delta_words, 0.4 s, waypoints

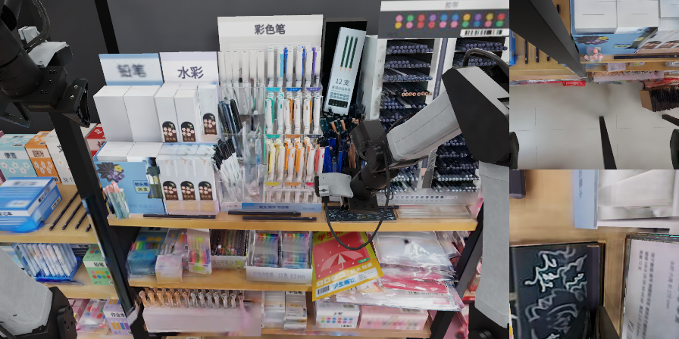R 199 555 656, -22 88 43, 2 -44 90, 6. L -338 256 539, 1 90 44, 100 1 -5, 98. Camera 570, -2 56 83, 100 3 0

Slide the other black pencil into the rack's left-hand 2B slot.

R up 16 near 28 cw 1 close 6 L right 0
